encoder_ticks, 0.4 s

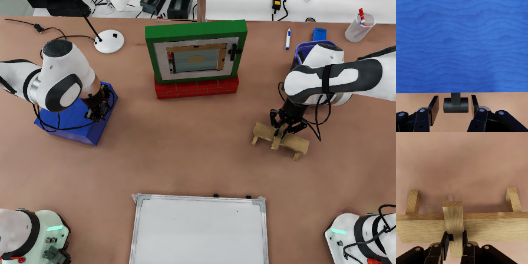R joints 23 13 2 -138 24 131 28, 348 -305 71, -38 16 -91, -37 -93 0, 23. L joints -19 5 -5 -146 2 151 -101, 415 352 94, 0 0 -100, 97 -25 0, 50. Camera 0 2 927, 38 0 -93, 1 -100 1
2304,2197,2072,480,2323,3537,2367,23,1832,2102,1996,384,2066,3765,904,50

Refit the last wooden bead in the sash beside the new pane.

2317,2111,2078,474,2290,3495,2418,0,1836,1995,1999,383,2048,3660,928,50
